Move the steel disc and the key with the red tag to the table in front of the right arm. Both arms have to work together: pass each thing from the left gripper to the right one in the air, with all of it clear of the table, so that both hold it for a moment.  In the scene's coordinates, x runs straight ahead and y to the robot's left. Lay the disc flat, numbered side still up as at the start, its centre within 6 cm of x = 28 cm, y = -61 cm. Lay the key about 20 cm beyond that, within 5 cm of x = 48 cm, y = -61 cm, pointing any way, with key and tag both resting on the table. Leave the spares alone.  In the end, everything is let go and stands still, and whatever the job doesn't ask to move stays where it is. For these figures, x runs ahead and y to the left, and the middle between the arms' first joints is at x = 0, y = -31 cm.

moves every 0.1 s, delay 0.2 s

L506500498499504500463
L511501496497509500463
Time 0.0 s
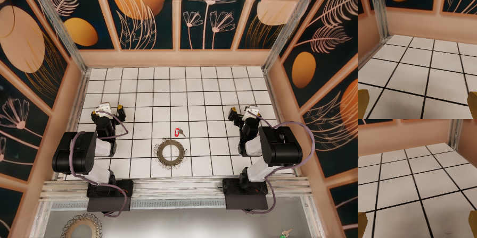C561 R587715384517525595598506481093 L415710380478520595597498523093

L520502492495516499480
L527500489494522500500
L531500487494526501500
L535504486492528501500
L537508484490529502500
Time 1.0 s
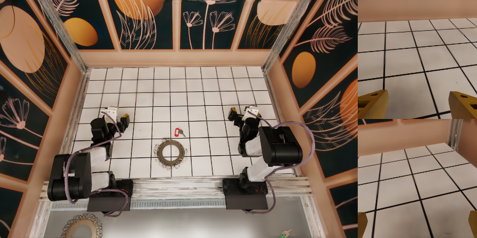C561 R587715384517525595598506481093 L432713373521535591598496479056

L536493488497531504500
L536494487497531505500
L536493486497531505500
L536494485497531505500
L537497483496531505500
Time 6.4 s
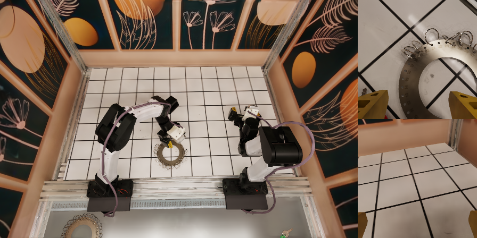C561 R587715384517525595598506481093 L501729341541580456431496428056

L507514504502498498500
L506515503502497499500
L504514501
L502514499
L500515498
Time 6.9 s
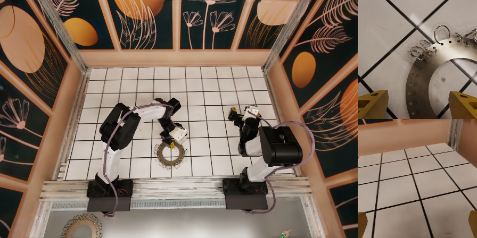C561 R587715384517525595598506481093 L504733343542580458430498428056

L500517498
L499515498
L499513498
L499512498
L499511498
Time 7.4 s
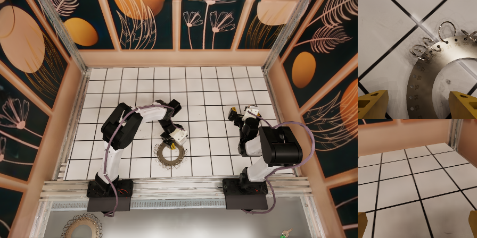C561 R587715384517525595598506481093 L504736343542580458431499428056

L499510498
L499509498
L499508498
L498508497
L499506498
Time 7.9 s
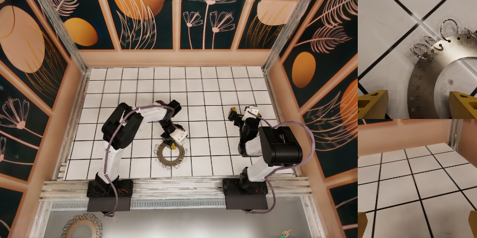C561 R587715384517525595598506481093 L504737343542580458431499428056

L500504499
hold
hold
hold
L498501500
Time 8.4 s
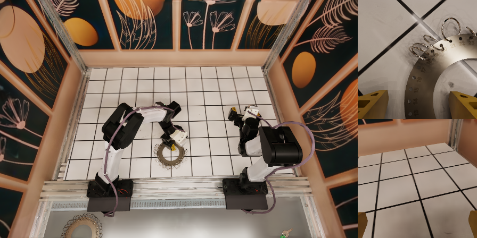C561 R587715384517525595598506481093 L504738342543580459432499426056

L498501500
L498501500
hold
L498501500
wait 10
R495499497499497500465 L499501499499500500460
R490497494497494500465 L499501499499500500460
R479494488494488500483 L498501499500500501464
R469491483492483500500 L499500500500500501473
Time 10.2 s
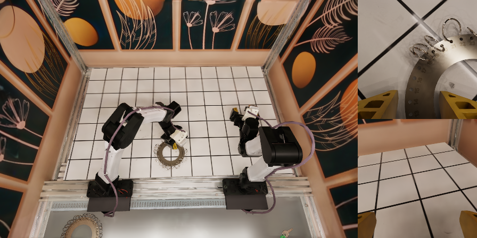C561 R587715383516526595598506482059 L504738342543580459432499426028

R461494478488479499500 L499501500500500501473
R455504475483476498500 L498501500500500501473
R454511473480474497500
R454510474479474496500
R453505475481474496500 L499498500
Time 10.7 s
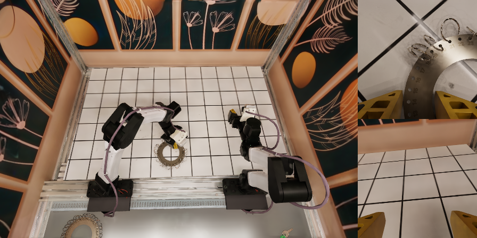C561 R577708378498530595600505500059 L504738342543580459432499426028

R452500475482474495500 L499495501
R453500474483474494500 L499488503
R455499474484474493500 L499481505
R456497473485474493500 L500474509500496501490
R456495473487475493500 L502467513500493499490
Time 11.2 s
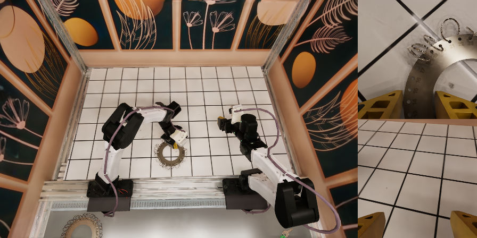C561 R557708369470551580594503533059 L504738342542580458432497426028

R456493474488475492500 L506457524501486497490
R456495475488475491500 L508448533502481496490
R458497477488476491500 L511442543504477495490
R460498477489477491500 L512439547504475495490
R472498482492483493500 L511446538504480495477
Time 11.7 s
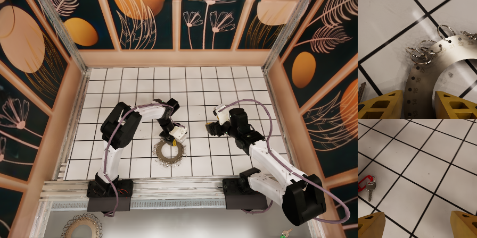C561 R541706362454564562582502558059 L502735346543581461441493419026

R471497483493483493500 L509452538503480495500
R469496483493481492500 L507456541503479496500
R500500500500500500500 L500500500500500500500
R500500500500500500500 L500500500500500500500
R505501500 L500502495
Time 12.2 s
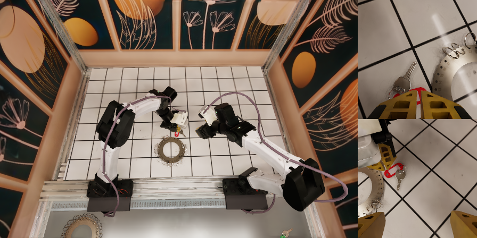C561 R529706356449574544567501575059 L503726359551582473462493408000

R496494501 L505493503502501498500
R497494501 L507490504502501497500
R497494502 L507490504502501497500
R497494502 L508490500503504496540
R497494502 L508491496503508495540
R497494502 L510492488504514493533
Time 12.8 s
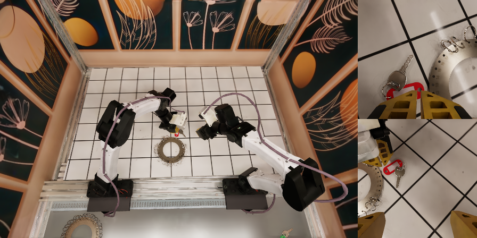C561 R530707356450574544568501574059 L501729357548583472462490408007

R497494502 L510493481505520492509
R498494502 L510494476504523491500
R499496501 L509494473503524491500
L507494476501521492500
L506494480500517493500
